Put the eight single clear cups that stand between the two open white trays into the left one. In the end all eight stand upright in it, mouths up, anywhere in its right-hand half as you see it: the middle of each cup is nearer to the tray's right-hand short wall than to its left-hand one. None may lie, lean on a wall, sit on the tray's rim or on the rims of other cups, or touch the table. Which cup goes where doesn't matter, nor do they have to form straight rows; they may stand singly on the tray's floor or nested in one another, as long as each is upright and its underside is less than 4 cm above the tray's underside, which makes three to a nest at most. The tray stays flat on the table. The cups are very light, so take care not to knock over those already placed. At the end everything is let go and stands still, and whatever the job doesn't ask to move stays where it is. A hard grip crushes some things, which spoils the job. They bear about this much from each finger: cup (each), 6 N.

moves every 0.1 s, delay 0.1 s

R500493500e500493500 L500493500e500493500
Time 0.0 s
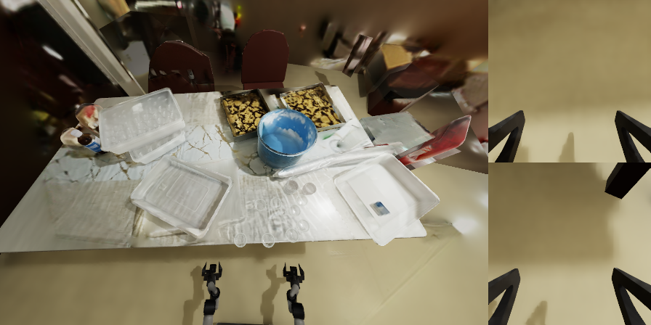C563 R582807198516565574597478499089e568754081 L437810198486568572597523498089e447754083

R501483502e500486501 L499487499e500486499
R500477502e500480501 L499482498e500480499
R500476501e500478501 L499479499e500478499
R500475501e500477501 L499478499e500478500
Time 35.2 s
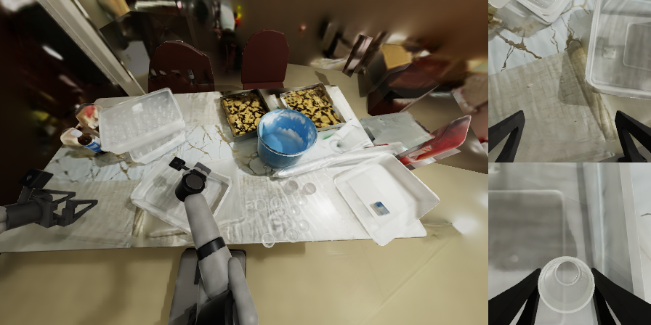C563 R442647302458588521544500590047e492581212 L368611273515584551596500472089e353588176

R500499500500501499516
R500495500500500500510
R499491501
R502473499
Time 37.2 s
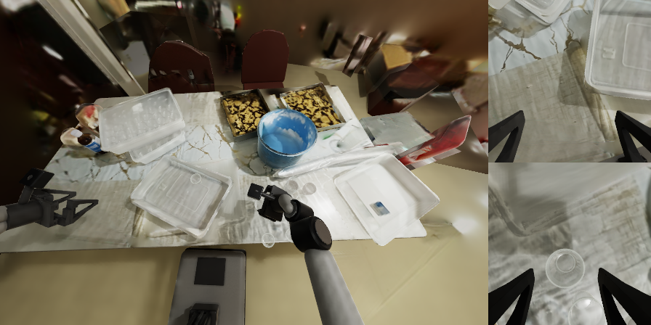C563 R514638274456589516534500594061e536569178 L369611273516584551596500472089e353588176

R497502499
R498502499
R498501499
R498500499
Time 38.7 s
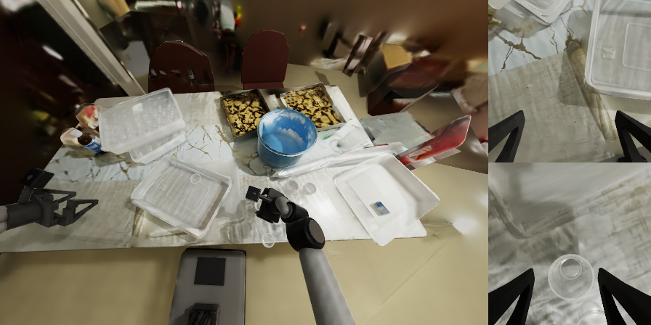C563 R512643273456589514534502594061e534571179 L369611273516584551596500472089e353588176

R499512502
R500507502
R500504502
R500501502
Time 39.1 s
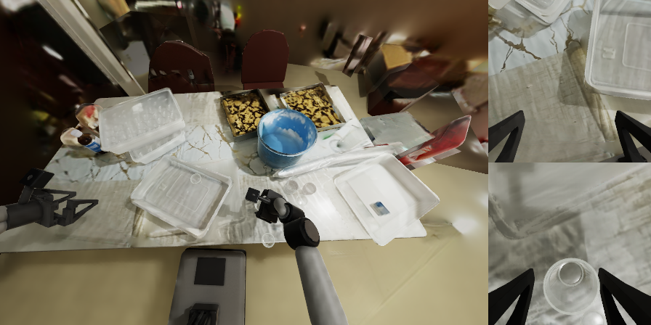C563 R512648273456589514534502594061e533573180 L369611273516584551596500472089e353588176

hold
R500499501
R500498501
R501499501
R501499501
hold
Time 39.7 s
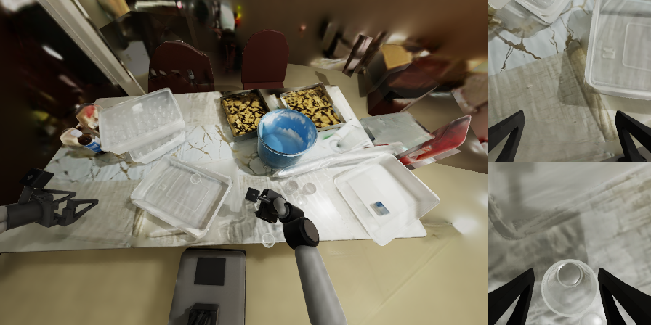C563 R512648273456589515534501594061e532573180 L369611273516584551596500472089e353588176

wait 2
R500499500500500500494
R500499500500500500494
R500499500500500500488
R500499500500500500490
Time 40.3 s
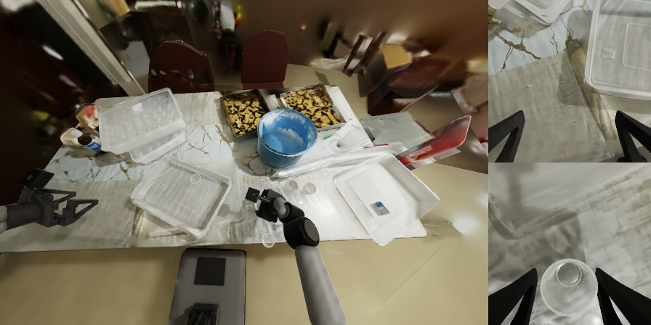C563 R512648274456589515534501594054e532573180 L369611273516584551596500472089e353588176

R500499500500500500493
hold
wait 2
R500496500
R500493500
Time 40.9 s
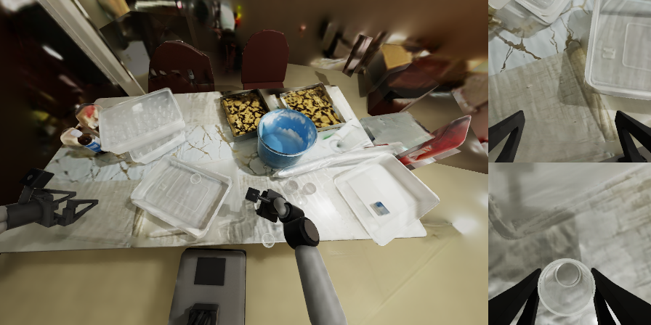C563 R512648274456589515533501594047e533573180 L369611273516584551596500472089e353588176

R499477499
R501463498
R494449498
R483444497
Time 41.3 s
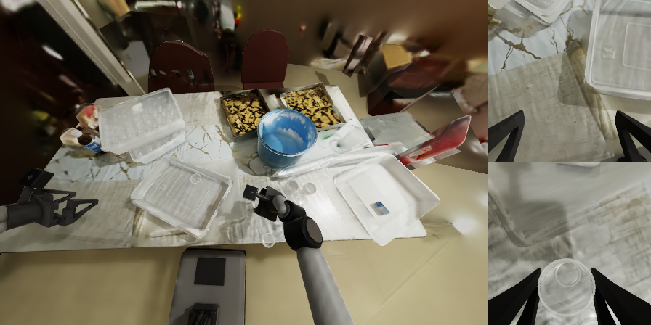C563 R510638274455588516533500594047e535570179 L369611273516584551596500472089e353588176

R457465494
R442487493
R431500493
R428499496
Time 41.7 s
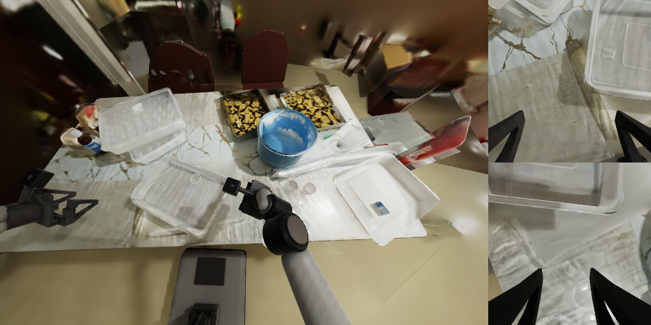C563 R493626273457589515533501594045e536567181 L369611273516584551596500472089e353588176

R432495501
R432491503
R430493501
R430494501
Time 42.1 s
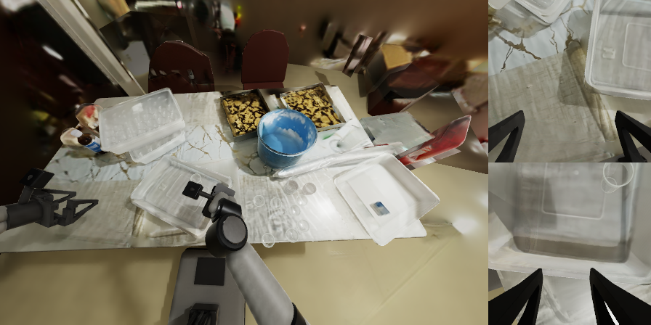C563 R466627272456589514533502594045e527574189 L369611273516584551596500472089e353588176

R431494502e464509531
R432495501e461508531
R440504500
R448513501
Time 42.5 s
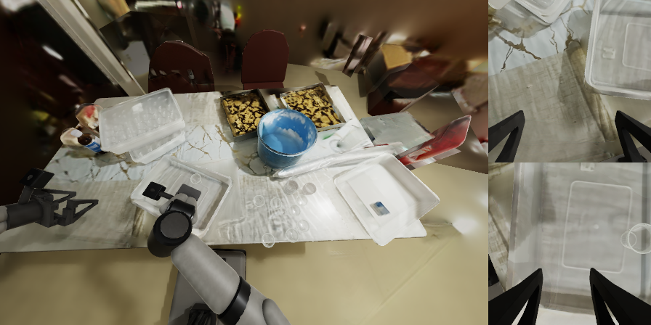C563 R439627272456589514533501595045e514579199 L369611273516584551596500472089e353588176

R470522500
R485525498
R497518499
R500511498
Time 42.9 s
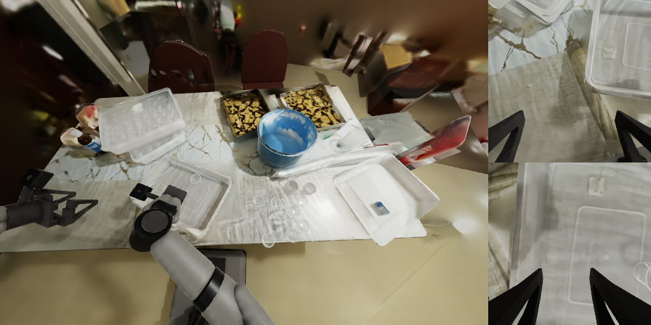C563 R428635272456589515533500594045e504583203 L369611273515584551596500472089e353588176

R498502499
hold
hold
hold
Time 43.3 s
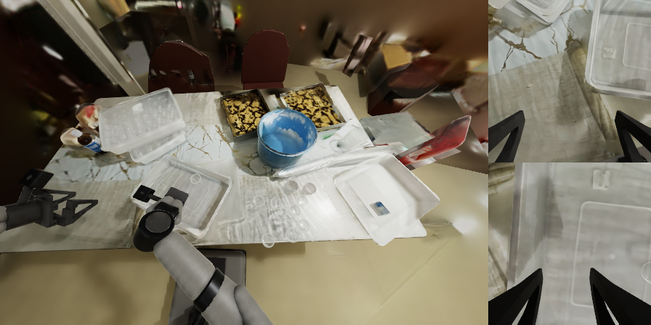C563 R428636272456589515533501594045e504584202 L369611273515584551596500472089e353588176

R503500501500500500517
R507500501500500500517
R524500501500500500511
R540501501
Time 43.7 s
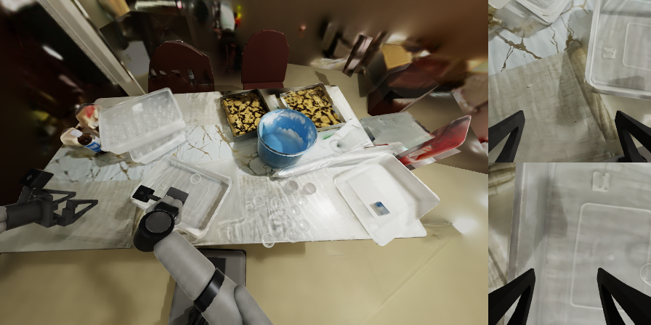C563 R428636272455588516532500595060e505583201 L368611273515584551596500472089e353588176

R563503503
R571505500497500499500
R575505500497500498500
R575505500
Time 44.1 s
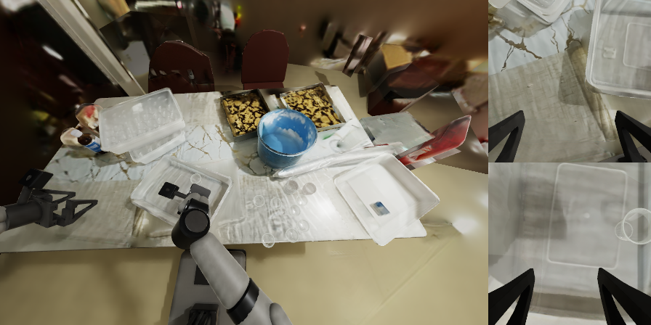C563 R451635275456588517533499594061e518579195 L368611273515584551596500472089e353588176

R573504499
R574504499
R573504498
R573505499
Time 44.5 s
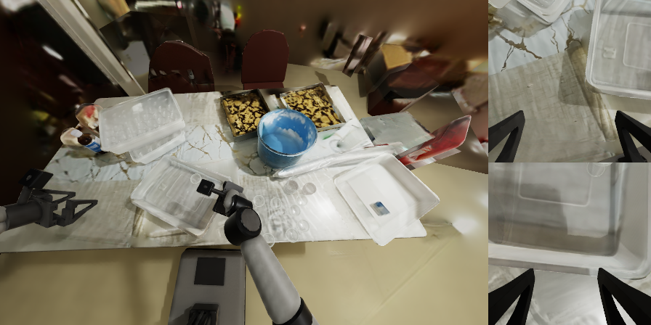C563 R479635277456588517533498595061e530572188 L368611273515584551596500472089e353588176

R567504499
R561503499
R545505498
R533508498
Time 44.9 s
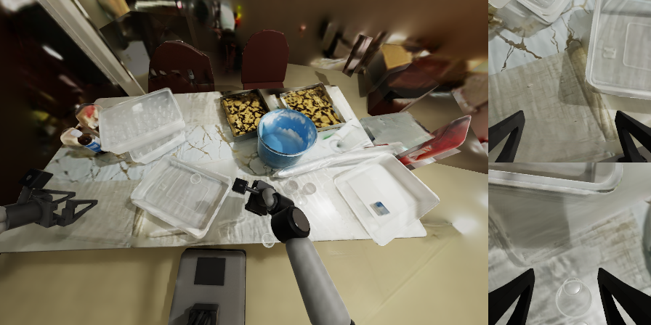C563 R505636278457589516533499594061e535567184 L368611273515584551596500472089e353588176

R515508497
R506505498
hold
hold
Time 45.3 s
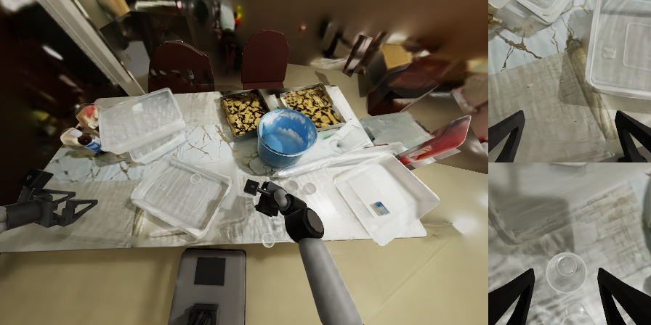C563 R511639278457589515533500594061e536566184 L368611273515584551596500472089e353588176

R500499498
R500499498
hold
hold
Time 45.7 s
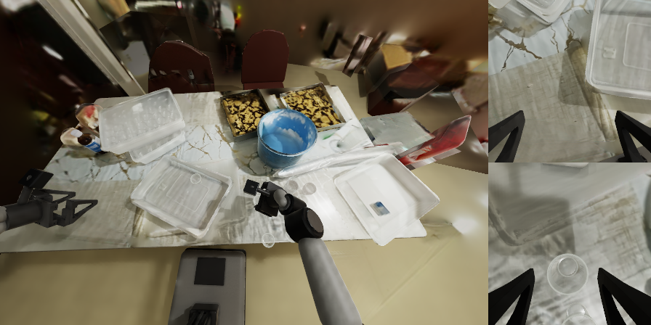C563 R511639278457589515533500594061e535566184 L368611273515584551596500472089e353588176

hold
R500503500
R499507501
R499513501
R498516502
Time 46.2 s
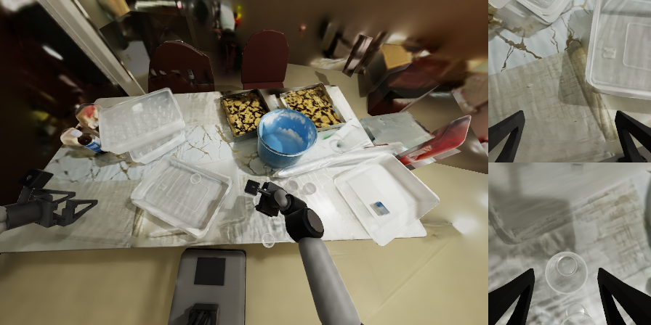C563 R512641278457589515533500594061e535567184 L368611273515584551596500472089e353588176

R497516500
R496515500
R497509501
R498506501
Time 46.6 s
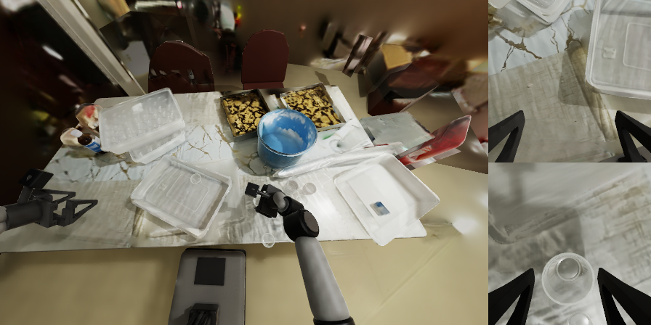C563 R512647277456589514533502594061e533570185 L368611273515584551596500472089e353588176

R498502502
R499502502
R498501502
R498500501
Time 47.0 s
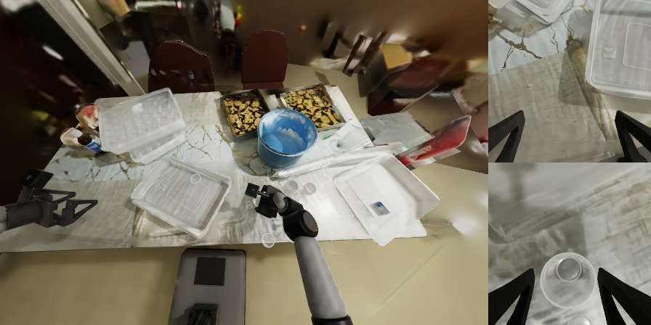C563 R512648277456589514533502594061e532571185 L368611273515584551596500472089e353588176

R498500501
hold
hold
hold
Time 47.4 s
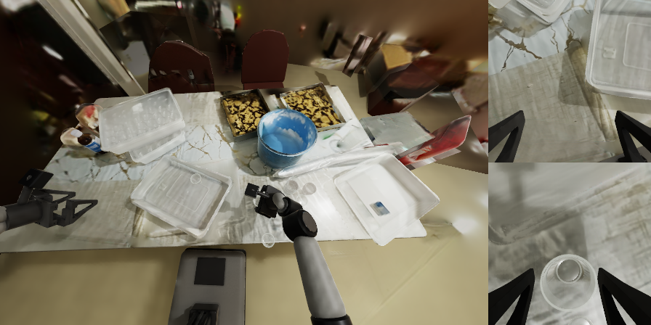C563 R512648277456589514533502594061e532571185 L368611273515584551596500472089e353588176

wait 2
R500499501501500500494
R500499501501500500494
R500499500500500500488
R500499500500500500490
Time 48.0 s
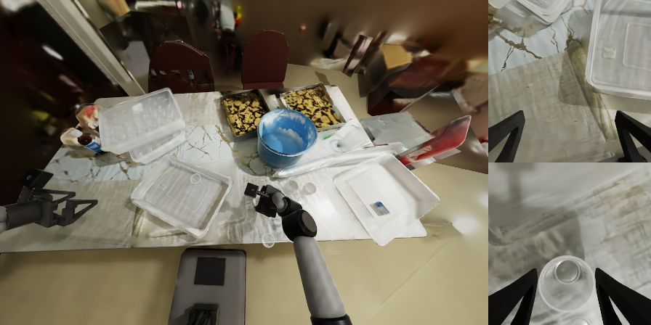C563 R512648278457589515533501594053e532571185 L368611273515584551596500472089e353588176

R500500499500500500494
hold
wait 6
R500495500
R500491501
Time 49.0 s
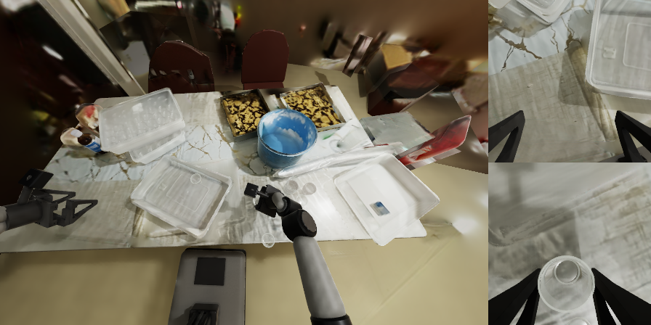C563 R511648278456589515533500594047e532570185 L368611273515584551596500472089e353588176

R500473500
R502458498
R488448497
R474446496
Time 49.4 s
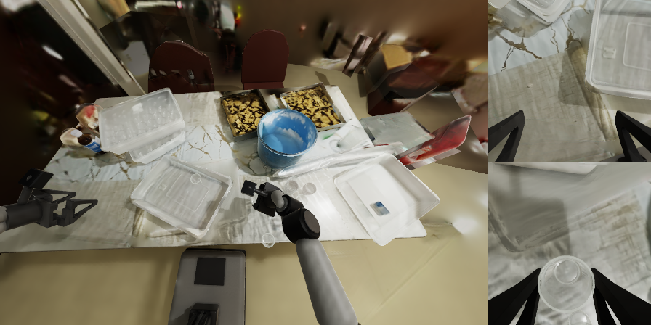C563 R509637278456588516533500595047e535567184 L368611273515584551596500472089e353588176

R445467492
R432489491
R424501491
R418501491
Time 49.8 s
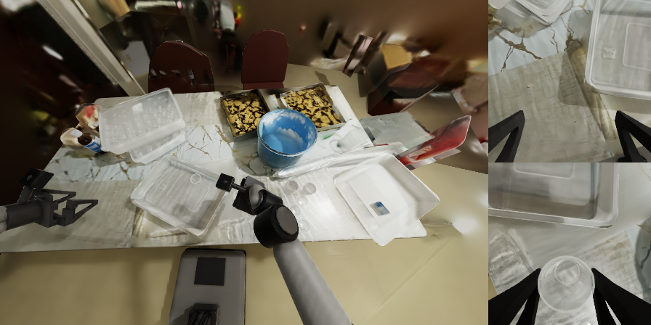C563 R489625276458589516533499594047e536564186 L369611273515584551596500472089e353588176

R421496495
R421491500
R421492499
R420494496
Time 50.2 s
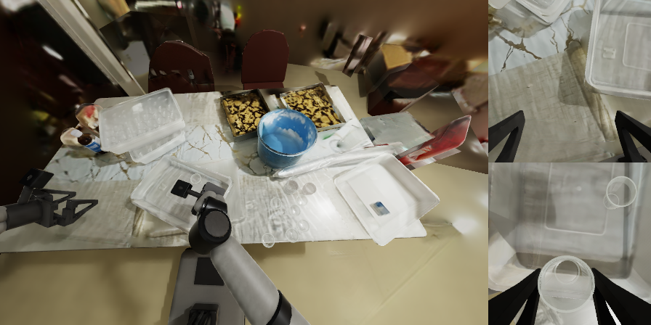C563 R458627273457589514533500594047e524573194 L369611273515584551596500472089e353588176

R430503497
R438510498
R463520499500501501500
R480525498
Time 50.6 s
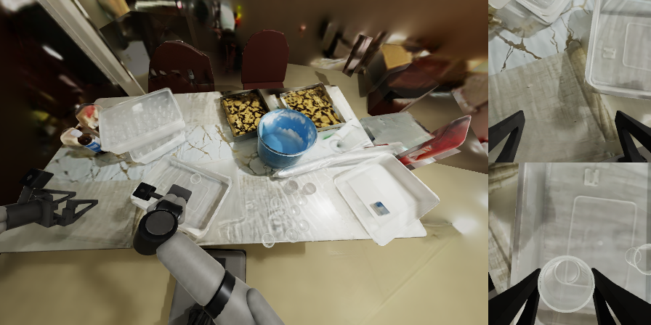C563 R432630272456589515532500595047e509580202 L369611273515584551596500472089e353588176

R495519499
R500513497
R498502500
R498500501
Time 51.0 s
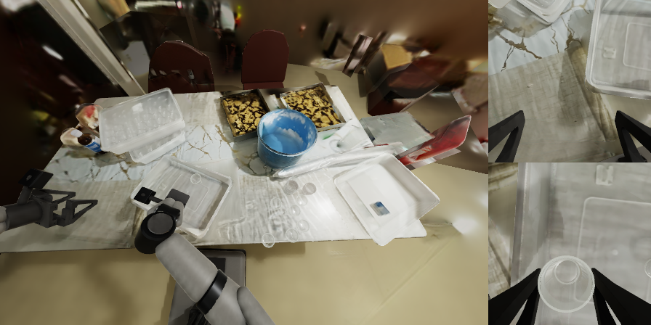C563 R429637270456589514533501594047e505583201 L368611273515584551596500472089e353588176

hold
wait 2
R499504501
R499509501
R499516501
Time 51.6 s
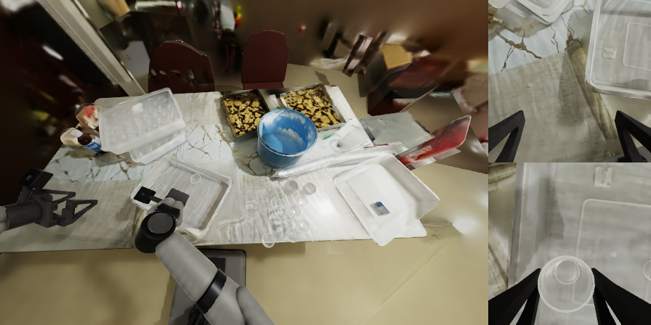C563 R429637271456589515533500594047e505584201 L368611273515584551596500472089e353588176

R498520500
R499521499
R500518499
R500511501
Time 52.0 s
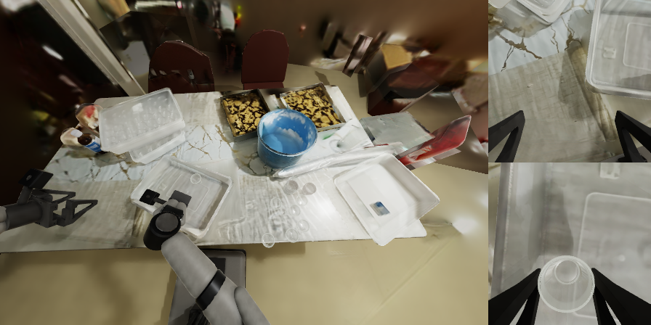C563 R428645271456589515532500595047e503585200 L368611273515584551596500472089e353588176

R501507501
R500502502
hold
hold
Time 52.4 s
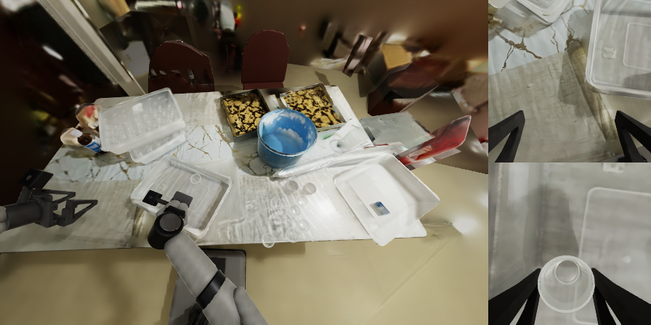C563 R428647271456589515532500595047e502586200 L368611273515584551596500472089e353588176

hold
hold
hold
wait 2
R500499499500500500516
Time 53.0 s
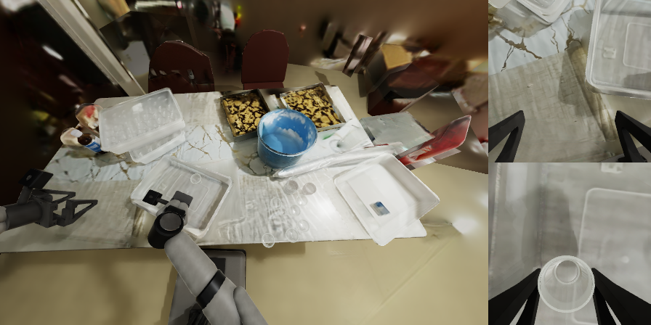C563 R428647272456589515533500595047e502586200 L368611273515584551596500472089e353588176

R500499499500500500516
R500496500500500500510
R500492501
R500474500
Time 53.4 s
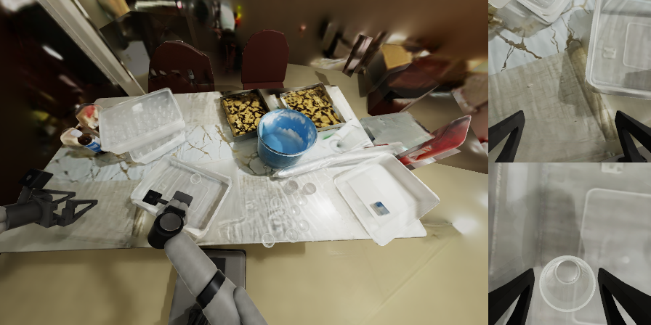C563 R428647271456589515532500595061e503586200 L368611273515584551596500472089e353588176

R501459498
R516447500500502501500
R533448500499504500500
R559472500498507499500
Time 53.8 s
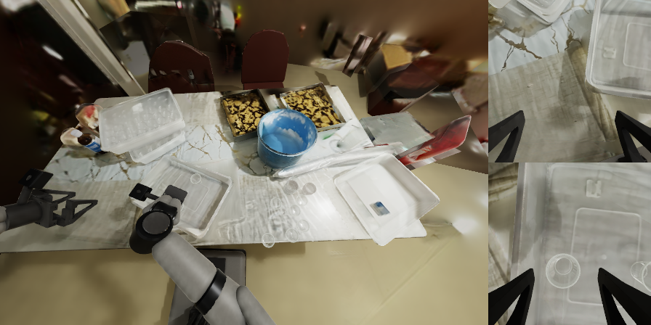C563 R430629273455587518535498594061e507582201 L368611273515584551596500472089e353588176

R573496500497508498500
R580507498497509498500
R574510491496508500500
R572505494497509500500
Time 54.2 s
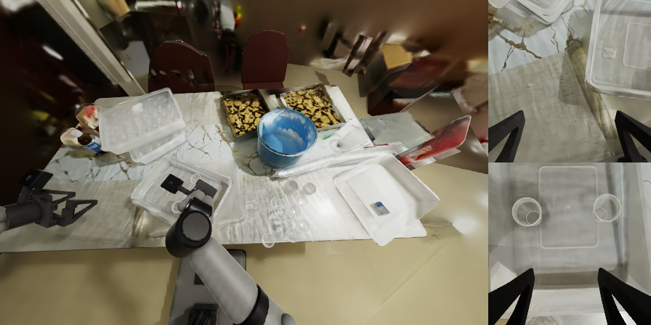C563 R459624276459588524547498588061e521578193 L368611273515584551596500472089e353588176

R572505495497509500500e529486471
R570506494497509500500e526484473
R572505496498509499500
R573505497498508500500
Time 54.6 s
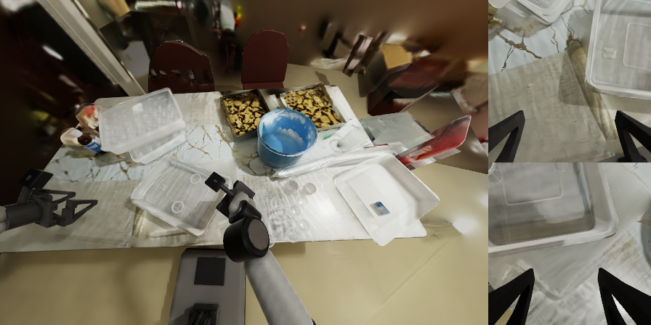C563 R488624276462588530560498580061e531574181 L368611273515584551596500472089e353588176

R571507495496507501500
R564507495496506501500
R557504497497505501500
R542502497
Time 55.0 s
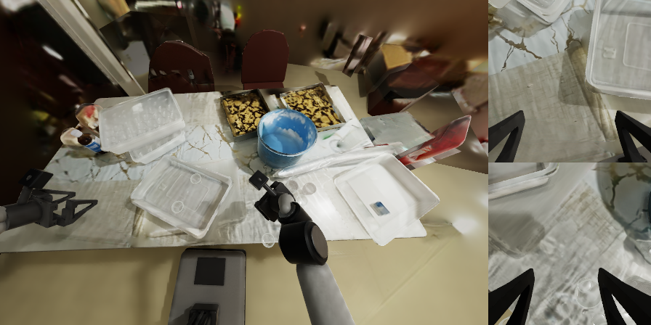C563 R517625277466588533568499573061e536571174 L368611273515584551596500472089e353588176

R531501497
R513501497
R507500498
R499499498
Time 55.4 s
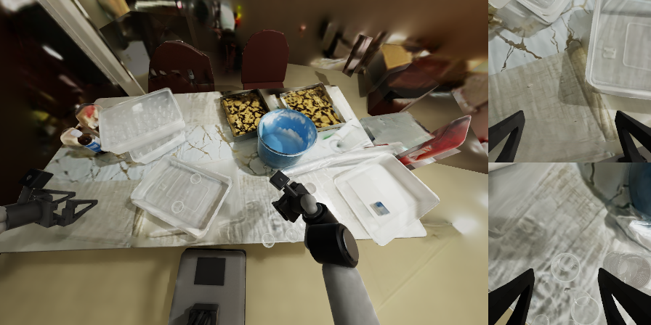C563 R529626277467588533570499572061e537569173 L368611273515584551596500472089e353588176

R498499498
R498498498
R498498498
R498498498
R498499499
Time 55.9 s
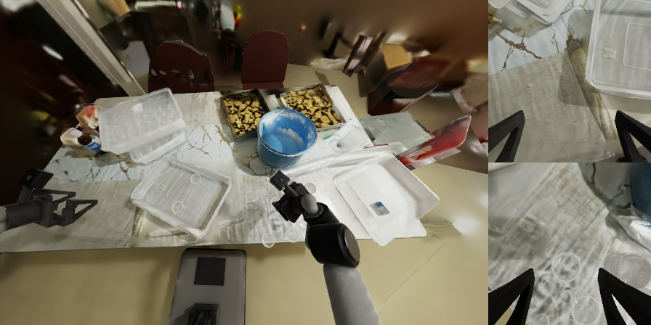C563 R529626276466588533569500572061e537569173 L368611273515584551596500472089e353588176

hold
hold
R500503500
R501507500
R501518500
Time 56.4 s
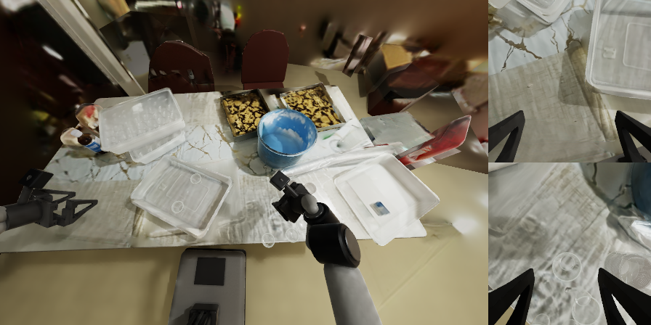C563 R529626276466588532569500572061e537569173 L368611273515584551596500472089e353588176

R499529499
R499536501
R500537502
R499533502
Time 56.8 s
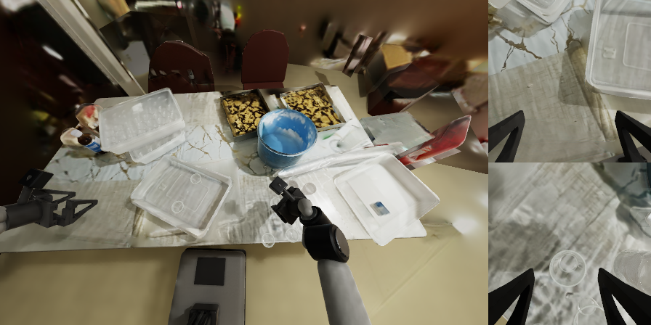C563 R529638275465589530569502573061e535572174 L368611273515584551596500472089e353588176

R500524504
R500515505
R499511503
R498505503
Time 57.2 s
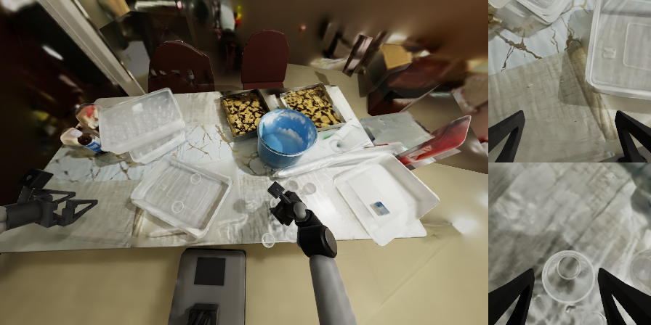C563 R530647275465589531569502572061e533575175 L368611273515584551596500472089e353588176

R499502503
R500501503
R500501502
R499502501
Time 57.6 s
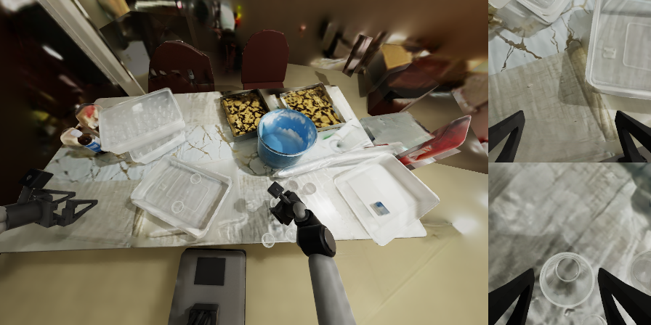C563 R530647275465588531569502572061e532575176 L368611273515584551596500472089e353588176

R498502501
R498501501
hold
hold
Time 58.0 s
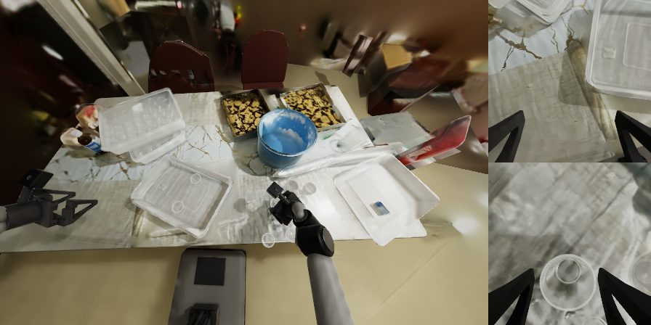C563 R529648275466589531569501572061e532576176 L368611273515584551596500472089e353588176

hold
R500499500500500500494
R500499500500500500494
R500499500500500500488
R500499500500500500490
